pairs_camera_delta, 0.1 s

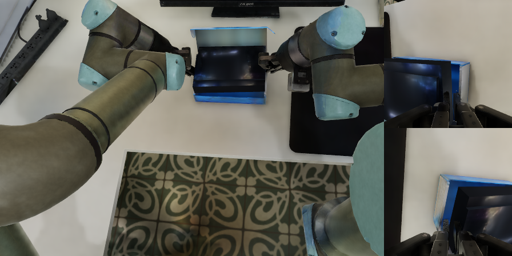R 207 -158 905, -19 5 98, -98 -3 -19, 9. L -7 -159 955, 63 28 72, -77 15 62, 8. Camera 902, -16 -39 -91

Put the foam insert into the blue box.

R: position x=+2 y=+1 z=+0 rotation rx=-0.1 ry=-0.3 rz=+0.1 grip=+1 | L: position x=+5 y=-1 z=+0 rotation rx=+0.0 ry=+0.2 rz=+0.4 grip=+1
